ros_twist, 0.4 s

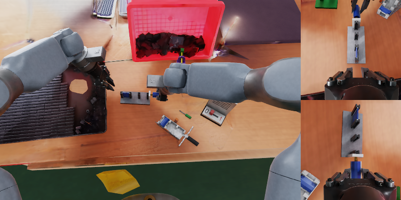R 580 -63 56, 28 17 -95, 96 -7 27, 26. L 605 136 99, -3 -34 -94, -100 10 0, 22. Camera 155 0 901, 43 -3 -90, -5 -100 1

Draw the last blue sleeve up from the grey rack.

right_twist: {linear: {x: -0.058, y: -0.025, z: 0.019}, angular: {x: -0.09, y: 0.09, z: 0.34}}
right_gripper: {position: 0.000}
left_twist: {linear: {x: -0.012, y: -0.100, z: -0.031}, angular: {x: 0.00, y: 0.00, z: -0.01}}
left_gripper: {position: 0.022}
